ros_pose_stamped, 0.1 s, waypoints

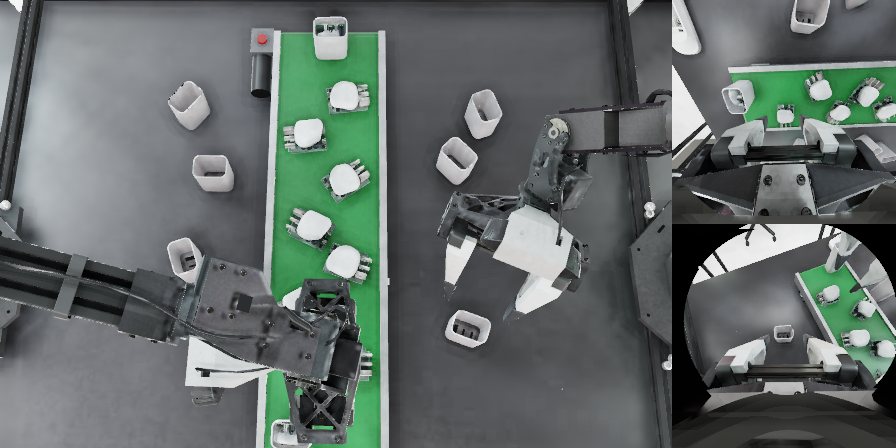R -34 -169 89, -64 30 -71, 39 92 4, 62. L -104 -2 91, 1 -4 -100, 100 -2 1, 56. Camera -155 -24 817, 28 2 -96, 0 -100 -2
right_pose: {position: {x: -0.0344, y: -0.1695, z: 0.0893}, orientation: {x: -0.178, y: -0.907, z: -0.095, w: 0.369}}
right_gripper: {position: 0.0616}
left_pose: {position: {x: -0.1036, y: -0.0022, z: 0.0909}, orientation: {x: 0.715, y: 0.699, z: -0.011, w: 0.015}}
left_gripper: {position: 0.0559}

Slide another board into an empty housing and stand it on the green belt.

right_pose: {position: {x: -0.0353, y: -0.1718, z: 0.0790}, orientation: {x: -0.186, y: -0.905, z: -0.076, w: 0.374}}
right_gripper: {position: 0.0630}
left_pose: {position: {x: -0.0980, y: -0.0012, z: 0.0909}, orientation: {x: 0.713, y: 0.701, z: -0.010, w: 0.016}}
left_gripper: {position: 0.0560}
